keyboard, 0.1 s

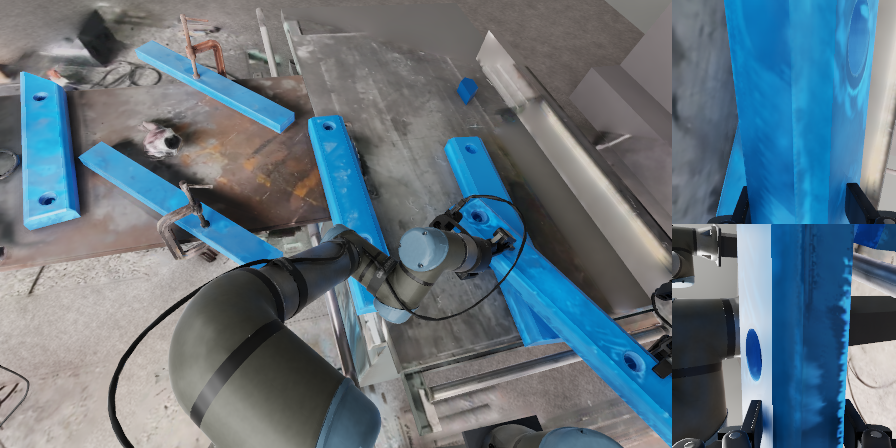R 681 691 148, -73 43 -53, 35 90 26, 52. L 436 698 390, 79 54 30, 44 -83 32, 61. Camera 799, 8 84 54, 100 -9 0

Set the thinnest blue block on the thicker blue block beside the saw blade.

R> x40 L> f1 x40
